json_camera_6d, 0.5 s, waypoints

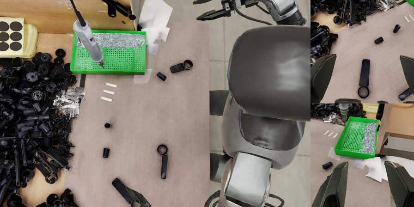R 119 -257 657, -93 21 31, -14 -96 22, 42. L -87 232 541, -60 -37 71, 64 -75 14, 82. Camera 756, 0 -24 -97
{"right": {"position": [0.119, -0.257, 0.657], "rotation": [-0.345, -0.164, -0.924, -0.144, -0.964, 0.225], "gripper": 0.042}, "left": {"position": [-0.087, 0.232, 0.541], "rotation": [-0.482, -0.540, -0.690, 0.642, -0.754, 0.142], "gripper": 0.082}}

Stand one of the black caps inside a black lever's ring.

{"right": {"position": [0.061, -0.202, 0.677], "rotation": [-0.482, 0.387, -0.786, -0.541, -0.837, -0.080], "gripper": 0.039}, "left": {"position": [-0.087, 0.232, 0.541], "rotation": [-0.482, -0.540, -0.690, 0.642, -0.754, 0.142], "gripper": 0.082}}
